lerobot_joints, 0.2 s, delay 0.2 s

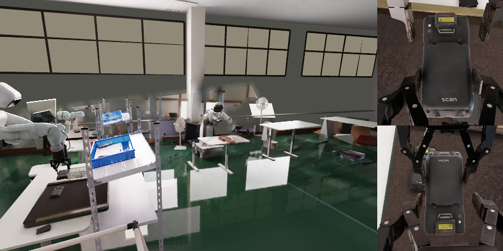R joints 107 -75 -84 53 -72 -74 24, 413 34 277, -8 47 -88, 98 18 0, 72. L joints -76 49 48 -72 85 73 -27, 406 67 231, 12 -66 -74, -98 -19 0, 70. Camera 898 -1632 938, 32 92 -21, 95 -33 0
{"right_j1.pos": 106.7, "right_j2.pos": -75.0, "right_j3.pos": -84.1, "right_j4.pos": 52.9, "right_j5.pos": -72.1, "right_j6.pos": -74.5, "right_j7.pos": 24.5, "right_grip.pos": 74, "left_j1.pos": -75.5, "left_j2.pos": 48.9, "left_j3.pos": 48.1, "left_j4.pos": -72.1, "left_j5.pos": 84.7, "left_j6.pos": 72.8, "left_j7.pos": -26.6, "left_grip.pos": 72}

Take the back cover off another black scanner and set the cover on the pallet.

{"right_j1.pos": 105.7, "right_j2.pos": -75.1, "right_j3.pos": -84.1, "right_j4.pos": 52.1, "right_j5.pos": -72.0, "right_j6.pos": -73.9, "right_j7.pos": 23.7, "right_grip.pos": 73, "left_j1.pos": -75.6, "left_j2.pos": 49.0, "left_j3.pos": 48.1, "left_j4.pos": -72.1, "left_j5.pos": 84.6, "left_j6.pos": 72.6, "left_j7.pos": -26.5, "left_grip.pos": 46}
